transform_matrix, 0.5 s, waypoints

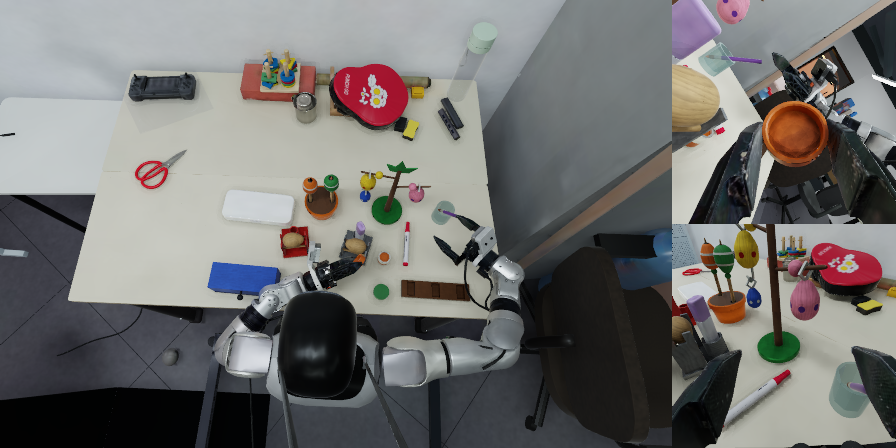R 322 -277 150, 69 71 -17, 72 -70 -1, 78. L 226 -52 136, 41 -90 16, -51 -8 86, 41. Camera -5 -18 1004, 35 2 -94, 6 -100 0
right matrix: 0.125 0.718 0.685 0.322 0.118 -0.696 0.708 -0.277 0.985 -0.008 -0.172 0.150; gripper: 0.078
left matrix: 0.756 -0.512 0.408 0.226 0.434 -0.076 -0.898 -0.052 0.491 0.855 0.164 0.136; gripper: 0.041

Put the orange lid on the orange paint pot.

right matrix: -0.033 0.829 0.559 0.294 0.041 -0.558 0.829 -0.210 0.999 0.050 -0.015 0.156; gripper: 0.060
left matrix: 0.782 -0.341 0.523 0.238 0.571 0.052 -0.819 -0.055 0.252 0.939 0.235 0.154; gripper: 0.000
